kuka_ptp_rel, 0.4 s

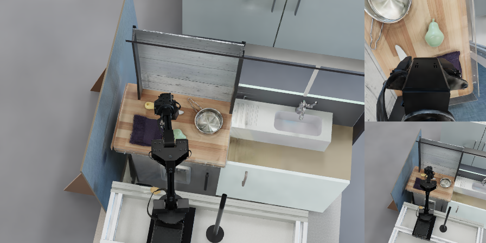R joints 12 12 19 -3 58 119, 310 62 72, -1 -2 -100, -96 29 0, 52. Camera -431 -105 1793, 39 6 -92, 16 -99 0

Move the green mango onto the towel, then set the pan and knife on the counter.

PTP_REL {A1 -2.49, A2 -2.58, A3 5.39, A4 0.43, A5 -3.06, A6 0.03}
